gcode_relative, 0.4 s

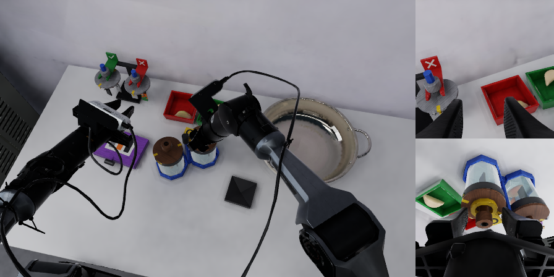R 386 74 128, 22 36 -91, -81 59 4, 54. L 365 258 224, 91 -24 -33, -30 -95 -13, 28. Camera 22 -10 796, 47 10 -88, 20 -98 0

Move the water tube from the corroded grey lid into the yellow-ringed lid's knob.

T1 G91 G1 X-21.7 Y-46.8 Z26.2 A-0.9 B1.1 C-2.4 S54.4
T2 G91 G1 X80.0 Y29.7 Z-15.9 A0.8 B16.7 C15.8 S28.5
